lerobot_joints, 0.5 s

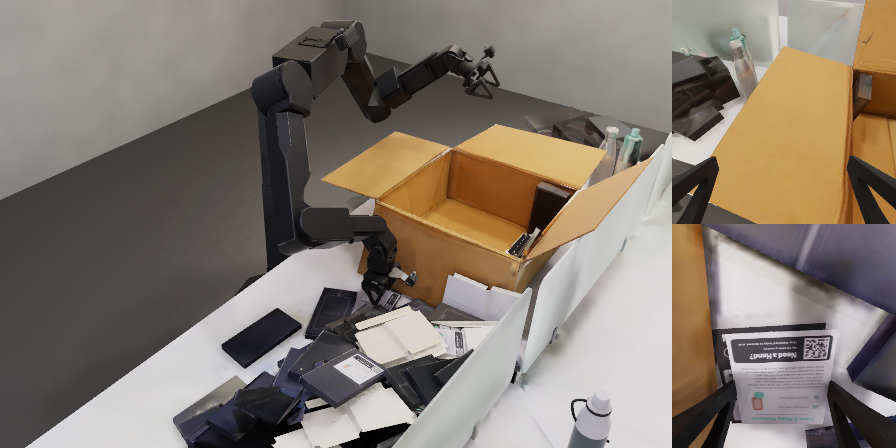R joints -31 40 79 -96 -87 -59 41, 408 -228 16, 0 1 -100, -13 -99 -1, 72. L joints 8 -37 24 110 43 -6 -71, 543 443 387, 85 0 -53, -1 -100 -1, 99. Torso joints 20. Base. Camera 838 -1622 1249, -31 76 -56, 93 38 0
{"right_j1.pos": -31.2, "right_j2.pos": 40.4, "right_j3.pos": 79.4, "right_j4.pos": -95.8, "right_j5.pos": -86.5, "right_j6.pos": -59.3, "right_j7.pos": 40.6, "right_grip.pos": 72, "left_j1.pos": 7.9, "left_j2.pos": -37.4, "left_j3.pos": 24.2, "left_j4.pos": 110.3, "left_j5.pos": 43.0, "left_j6.pos": -6.4, "left_j7.pos": -70.9, "left_grip.pos": 99, "t1.pos": 20.0, "forward.pos": 0.0, "left.pos": 0.0, "turn_left.pos": 0.0}

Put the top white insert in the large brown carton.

{"right_j1.pos": -31.2, "right_j2.pos": 40.3, "right_j3.pos": 79.3, "right_j4.pos": -95.7, "right_j5.pos": -86.5, "right_j6.pos": -59.3, "right_j7.pos": 40.6, "right_grip.pos": 82, "left_j1.pos": 7.9, "left_j2.pos": -37.4, "left_j3.pos": 24.2, "left_j4.pos": 110.3, "left_j5.pos": 43.0, "left_j6.pos": -6.4, "left_j7.pos": -70.9, "left_grip.pos": 99, "t1.pos": 20.0, "forward.pos": 0.0, "left.pos": 0.0, "turn_left.pos": 0.0}
